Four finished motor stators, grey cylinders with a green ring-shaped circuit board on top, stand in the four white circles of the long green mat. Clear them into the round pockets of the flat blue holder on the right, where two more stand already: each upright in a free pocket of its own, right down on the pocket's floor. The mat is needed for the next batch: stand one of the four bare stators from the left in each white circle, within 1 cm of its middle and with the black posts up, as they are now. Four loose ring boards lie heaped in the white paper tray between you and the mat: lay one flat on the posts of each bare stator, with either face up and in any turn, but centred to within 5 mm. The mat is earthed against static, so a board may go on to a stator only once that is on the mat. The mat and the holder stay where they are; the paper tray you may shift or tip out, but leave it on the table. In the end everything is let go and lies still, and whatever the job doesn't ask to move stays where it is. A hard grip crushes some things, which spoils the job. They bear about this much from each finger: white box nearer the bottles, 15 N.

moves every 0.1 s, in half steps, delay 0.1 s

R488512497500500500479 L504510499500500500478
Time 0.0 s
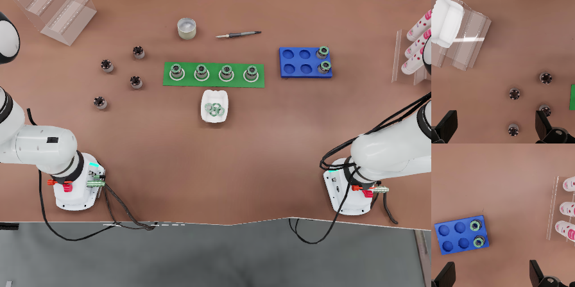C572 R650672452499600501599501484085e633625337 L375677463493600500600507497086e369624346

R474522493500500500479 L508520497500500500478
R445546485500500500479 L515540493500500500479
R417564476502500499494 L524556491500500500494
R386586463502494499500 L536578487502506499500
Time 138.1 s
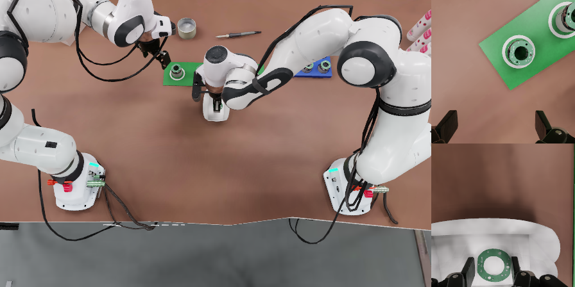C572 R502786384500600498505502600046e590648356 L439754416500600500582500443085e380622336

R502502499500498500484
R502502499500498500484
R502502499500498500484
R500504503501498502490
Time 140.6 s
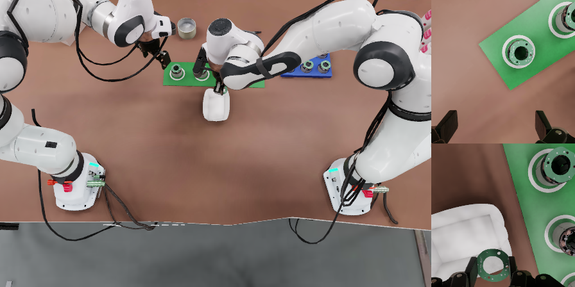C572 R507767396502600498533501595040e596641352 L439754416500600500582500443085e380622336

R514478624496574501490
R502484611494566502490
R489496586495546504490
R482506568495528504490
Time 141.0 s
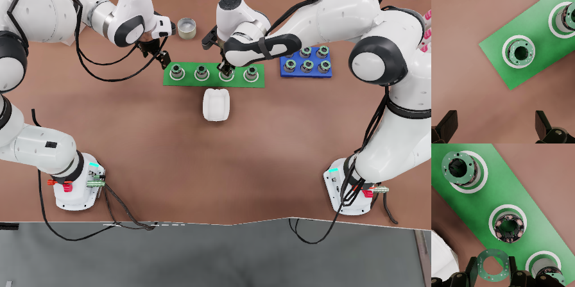C572 R514766416503600498563500578040e597643356 L439754416500600500582500443085e380622336

R477514539495516504490
R472516520497510505490
R472510510497508505490
R472502507499508506490
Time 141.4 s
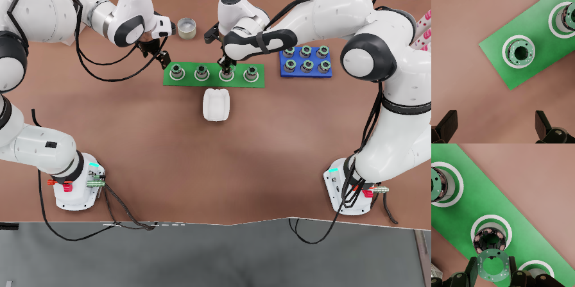C572 R516771421504600496568501573040e596648360 L439754416500600500582500443085e380622336

R470490511499506506490
R470484511502506506490
R472480512502506506490
R472478512502506506490
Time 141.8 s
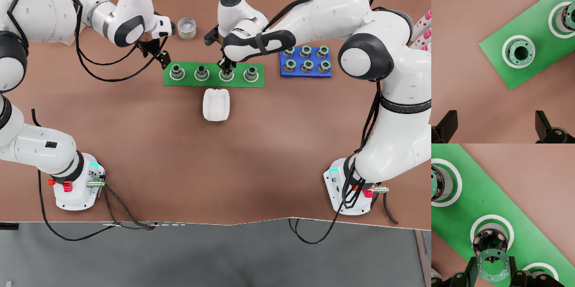C572 R515773421504600495568501573040e595649361 L439754416500600500582500443085e380622336

R472478512502506506490
R472478512502506506490
R473482508501506504490
R481488502
R489496499
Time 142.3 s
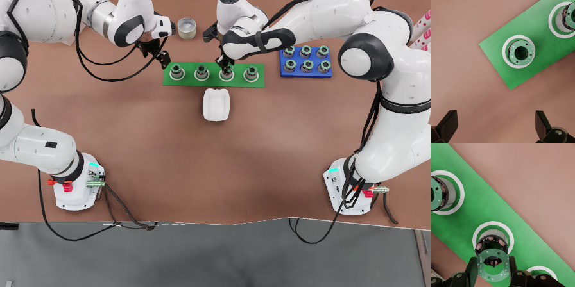C572 R513771423502600496570501572040e595649361 L439754416500600500582500443085e380622336

R496500495
R502502496
R505500496
R505498496
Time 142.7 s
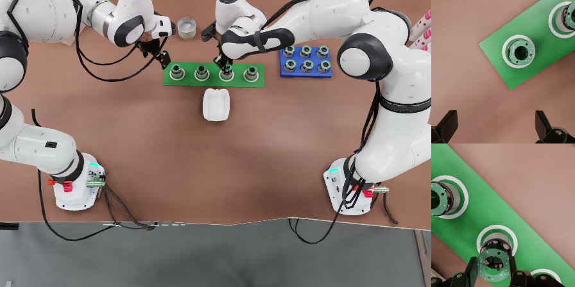C572 R511771423501600496570502571040e595650361 L439754416500600500582500443085e380622336

R503498498
R502498499
R502498499
hold
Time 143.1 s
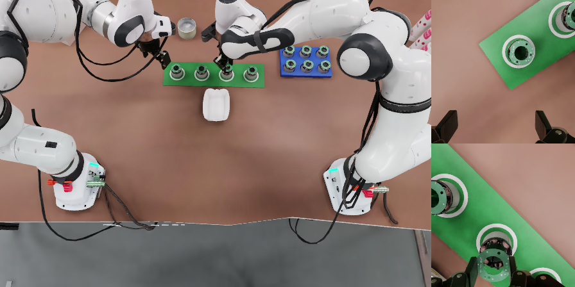C572 R512771422501600496570502571040e595650362 L439754416500600500582500443085e380622336

R500504500
R500508503
R500512503
R500516503
R500518503
R498518504
R498516504
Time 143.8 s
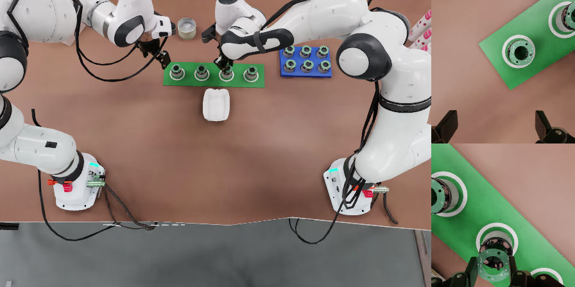C572 R512773422502600495570502571040e595651362 L439754416500600500582500443085e380622336

R498514507
R498512507
R496512508
R496510508
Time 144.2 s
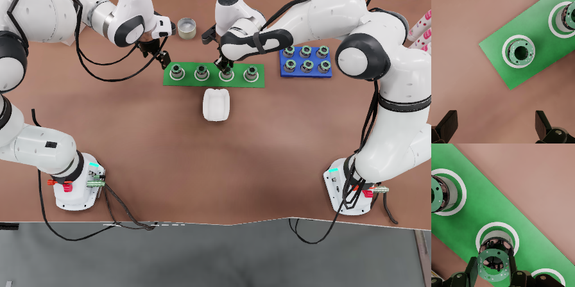C572 R512774421502600494570503571040e595651362 L439754416500600500582500443085e380622336

R497508510
R496506511
R496506511
R496506511
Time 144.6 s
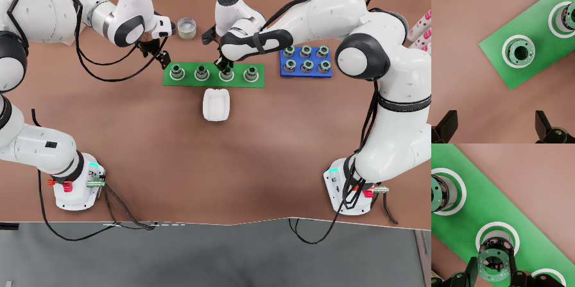C572 R512774421502600494570503571040e594652363 L439754416500600500582500443085e380622336

R497506510
R501506507
R501504504
hold
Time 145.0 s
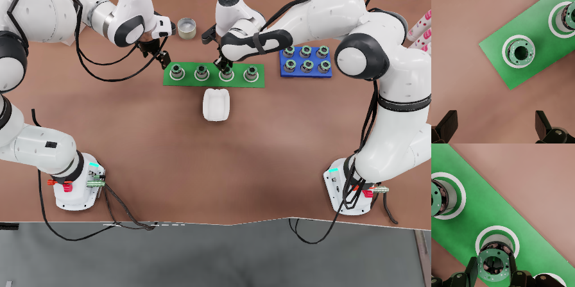C572 R511775422501600495571503571040e594652363 L439754416500600500582500443085e380622336

hold
hold
hold
R501498502502498499524
R501498502502498499524
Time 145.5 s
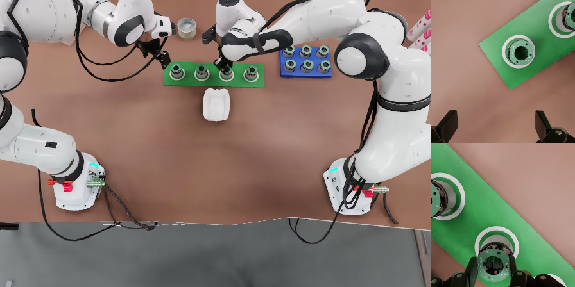C572 R511775422501600495571503571040e594652363 L439754416500600500582500443085e380622336

R501498502502498499524
R501498502502498499515
R503496500
hold
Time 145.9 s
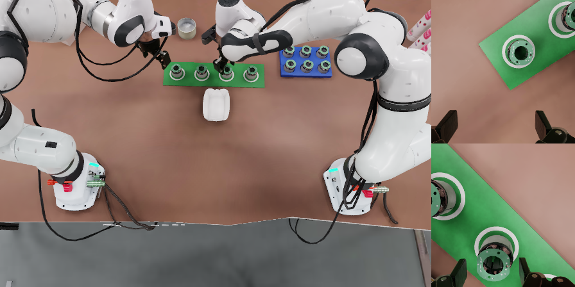C572 R511775422501600495570503571063e594652363 L439754416500600500582500443085e380622336

R503486500
R503474500
R503456500
R505442496
R507440492
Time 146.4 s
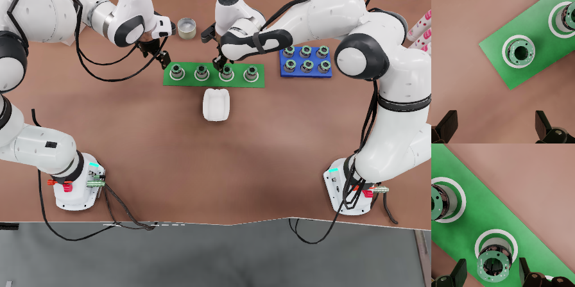C572 R511773424500600496570502571063e594652363 L439754416500600500582500443085e380622336

R508446488
R508462484
R508476481
R508486481494500499500
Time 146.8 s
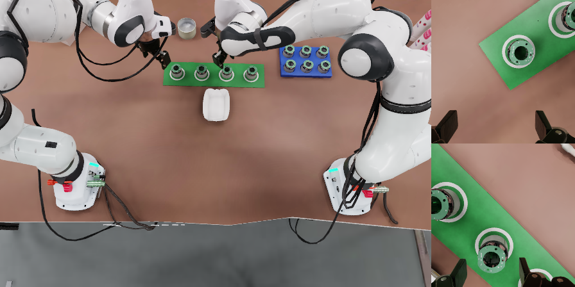C572 R511767425501600498570501571063e595649361 L439754416500600500582500443085e380622336

R507490479493500501500
R507490479493500501500
R507490479493500501500
R506490482493500501500
